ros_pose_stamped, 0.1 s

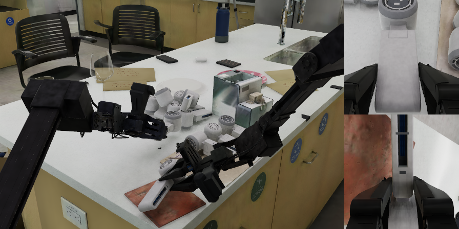R 452 37 49, 26 79 -55, 22 51 83, 21. L 694 39 68, 71 -54 -46, -60 -80 0, 44. Camera -285 107 577, 90 -10 -42, -11 -99 0
right_pose: {position: {x: 0.4522, y: 0.0365, z: 0.0490}, orientation: {x: 0.160, y: 0.866, z: 0.469, w: 0.065}}
right_gripper: {position: 0.0214}
left_pose: {position: {x: 0.6937, y: 0.0394, z: 0.0675}, orientation: {x: 0.809, y: -0.272, z: 0.493, w: 0.166}}
left_gripper: {position: 0.0441}

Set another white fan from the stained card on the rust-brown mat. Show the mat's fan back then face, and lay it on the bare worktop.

right_pose: {position: {x: 0.4585, y: 0.0346, z: 0.0376}, orientation: {x: 0.150, y: 0.866, z: 0.472, w: 0.061}}
right_gripper: {position: 0.0003}
left_pose: {position: {x: 0.6935, y: 0.0434, z: 0.0274}, orientation: {x: 0.814, y: -0.274, z: 0.488, w: 0.156}}
left_gripper: {position: 0.0395}
